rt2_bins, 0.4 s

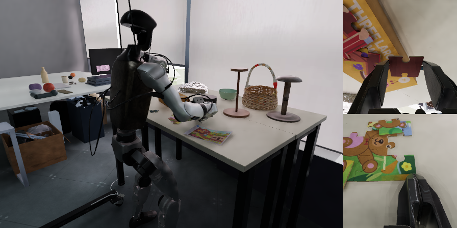R 306 -52 11, 19 82 -54, 98 -20 4, 0. L 307 261 102, 14 21 -97, -83 56 1, 43. Camera -397 -835 400, 54 77 -33, 82 -58 0

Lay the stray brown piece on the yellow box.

0 128 128 128 128 128 128 255 154 126 125 126 127 128 130
